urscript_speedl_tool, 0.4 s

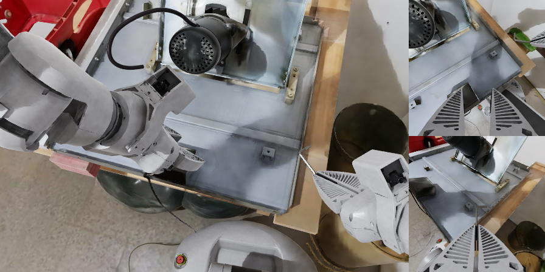R 168 582 184, -30 77 56, 88 -1 48, 4. L -80 526 227, 26 94 22, 64 0 -77, 59. Camera 827, -8 90 44, 100 9 0

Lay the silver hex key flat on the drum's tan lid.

speedl(in_tool([-0.024, 0.113, 0.013, -0.14, -0.01, 0.18]), a=5) # right
rq_move(255) # right
speedl(in_tool([-0.003, 0.002, 0.003, -0.01, -0.01, 0.00]), a=5) # left
rq_move(127) # left
